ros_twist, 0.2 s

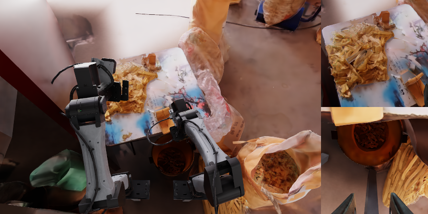R 224 -87 102, 10 3 -99, 35 -94 1, 34. L 307 178 399, 77 -7 -63, -10 -100 -1, 98. Camera -101 0 974, 48 1 -88, 1 -100 0

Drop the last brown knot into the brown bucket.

finished: true
